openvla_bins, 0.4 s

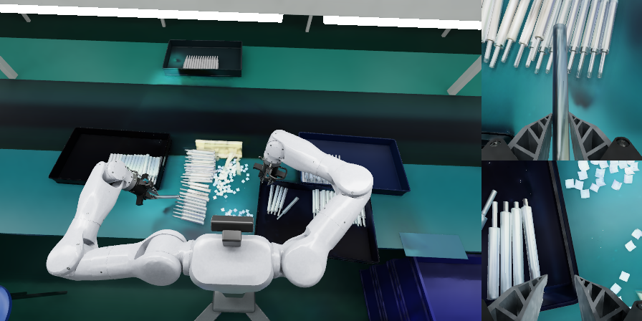R 113 102 1125, -14 66 74, -94 -33 12, 24. L -385 164 1111, 42 46 78, 3 86 -52, 15. Camera 1130, 2 -52 -85

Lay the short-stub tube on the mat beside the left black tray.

153 141 155 126 119 99 75 78 141 146 127 133 129 0
